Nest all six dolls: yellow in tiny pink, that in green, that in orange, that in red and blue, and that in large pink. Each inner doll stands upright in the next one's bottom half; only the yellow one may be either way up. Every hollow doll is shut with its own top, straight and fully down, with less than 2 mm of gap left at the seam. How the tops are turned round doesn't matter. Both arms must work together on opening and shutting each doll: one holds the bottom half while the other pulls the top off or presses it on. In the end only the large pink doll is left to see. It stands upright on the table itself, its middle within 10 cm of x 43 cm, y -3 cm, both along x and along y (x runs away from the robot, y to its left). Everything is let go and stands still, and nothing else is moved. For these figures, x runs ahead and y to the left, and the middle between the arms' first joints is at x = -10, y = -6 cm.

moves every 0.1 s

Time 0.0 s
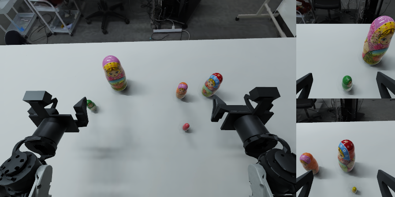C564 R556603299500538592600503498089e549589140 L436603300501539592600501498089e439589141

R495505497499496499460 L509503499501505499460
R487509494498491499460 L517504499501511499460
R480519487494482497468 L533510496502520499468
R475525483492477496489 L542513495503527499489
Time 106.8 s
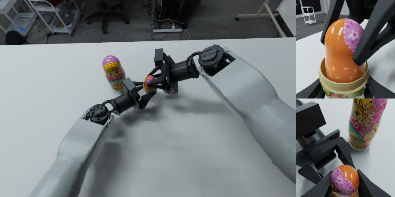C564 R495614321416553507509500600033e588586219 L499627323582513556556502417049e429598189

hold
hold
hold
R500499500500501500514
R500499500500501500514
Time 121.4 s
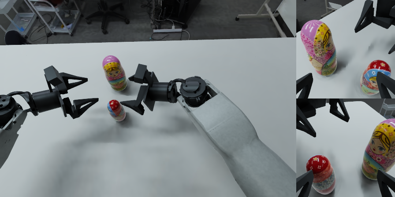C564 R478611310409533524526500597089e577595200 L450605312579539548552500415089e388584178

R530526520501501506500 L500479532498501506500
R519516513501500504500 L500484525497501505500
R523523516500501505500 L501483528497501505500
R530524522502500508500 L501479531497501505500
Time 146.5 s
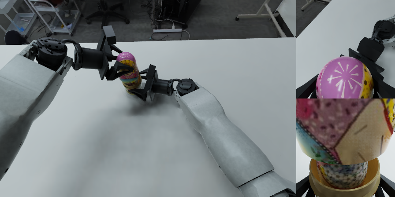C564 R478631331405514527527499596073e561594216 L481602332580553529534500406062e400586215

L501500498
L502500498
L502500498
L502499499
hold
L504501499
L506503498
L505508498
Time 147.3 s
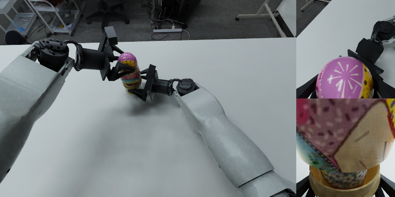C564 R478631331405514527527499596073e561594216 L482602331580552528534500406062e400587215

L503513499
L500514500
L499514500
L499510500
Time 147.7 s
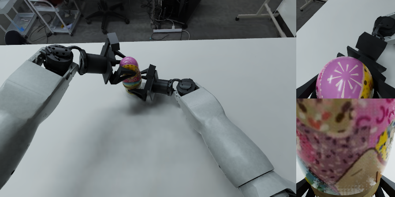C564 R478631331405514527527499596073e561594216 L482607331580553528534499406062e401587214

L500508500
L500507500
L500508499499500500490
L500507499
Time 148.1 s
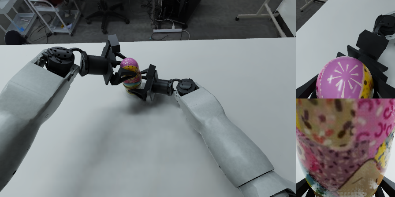C564 R478631331405514527527500596073e561594216 L482608331581552529533500406062e402588214

L500506499
L500506499
L500506498
L500506498
L500505499
L500505499
L499505499
L499505498
L500505498
L499505498
L499504498
L499504498
L499504499
L500504499
L500504499
L499504499
L499504499
L499504499
L499503499
L499503499
L499509499498495500490
L498514499498490499490
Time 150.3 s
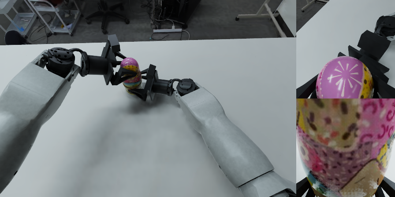C564 R478631331405514527527500596073e562594216 L482609332580552531537499407062e403588212

L498516498498487499490
L500509497499488499490
L501507497499493501490
L501507496
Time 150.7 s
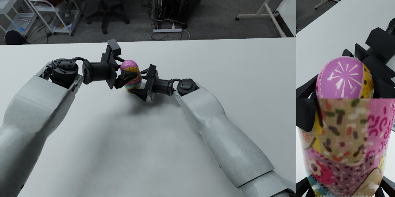C564 R478631331405514527527500596073e562594216 L482611332576550542549498413062e407591206

L500507497
L500506497
L500506496
L500506497
L500507496
L500507497
L500506497
L500506496
L500506497
L500506497
L500507497
R500500500500500500518 L499501498499500501529
R500500500500500500518 L499495499500500501529
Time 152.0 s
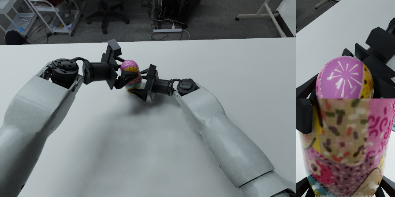C564 R478631331405514527527500596080e562594216 L482612331575552541549498413074e406591206

R512498496500500500516 L491490494500500501525
R524496495 L483477493502500499506
R544492489 L471462488503500498500
R561489487 L459456484
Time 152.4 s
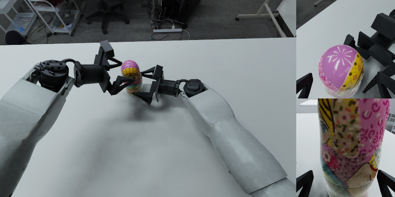C564 R486627327404513525525499597089e568594212 L475606326575552541550497413090e402590202

R559486488 L465456485
R547485490 L476460488
R530486492 L486466492
R518489492 L492470494
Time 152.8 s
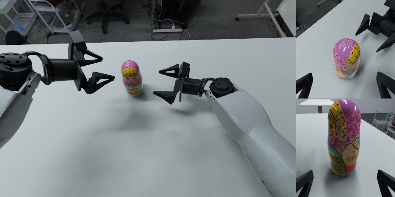C564 R503620324405514527527498596089e580593205 L464595322574553542550498413090e393587197

R513494496 L495479496
R510498497 L497483498
R507500499 L499486500
R503500500 L500487502
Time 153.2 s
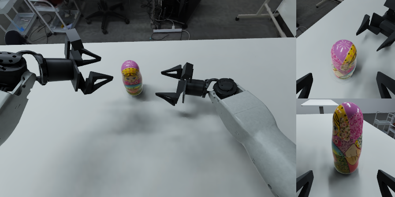C564 R505619322404514526526498597089e582592204 L464593321575552541550497413090e392586196

R503501501 L500488502
R503501501 L500488502
R503501501 L500488502
R502501501 L500488502
R502501501 L500491502
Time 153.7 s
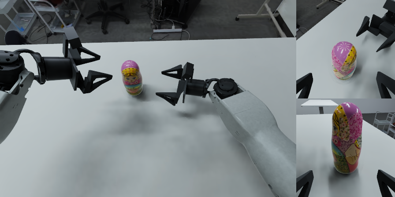C564 R505619322404514526526499597089e582592204 L464592321575551542550498413090e392586196

L500494501
L500496501
L500498501
hold
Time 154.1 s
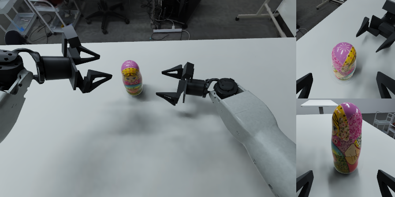C564 R505619322404514526526499597089e582592204 L464591321575551542549498413090e391586197

hold
hold
hold
hold
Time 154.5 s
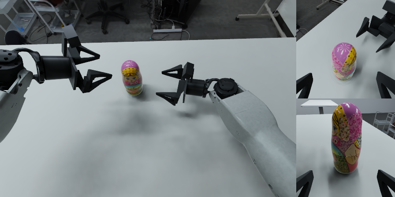C564 R505619322404514526526499597089e582592204 L464591321575551542549498413090e391586197

hold
hold
hold
hold
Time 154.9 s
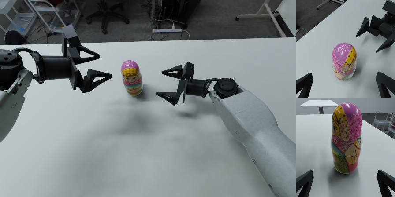C564 R505619322404514526526499597089e582592204 L464591321575551542549498413090e391586197

hold
hold
hold
hold
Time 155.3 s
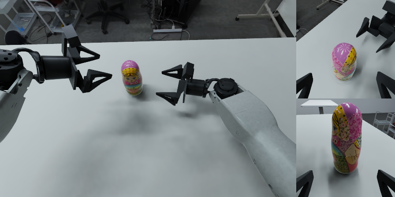C564 R505619322404514526526499597089e582592204 L464591321575551542549498413090e391586197

done
